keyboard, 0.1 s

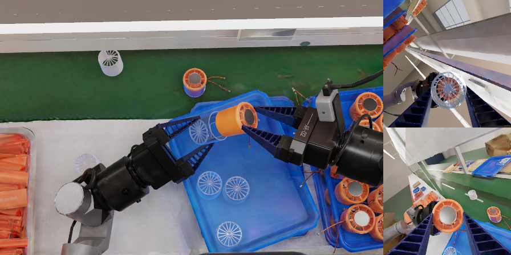R 108 804 248, -89 16 42, 44 46 77, 54. L 24 882 248, 82 -22 53, -55 -54 64, 54. Camera 1126, 0 96 28, 100 0 0

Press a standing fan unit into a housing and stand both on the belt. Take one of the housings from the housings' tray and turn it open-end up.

R> a1 f2 w1 x16 L> x15
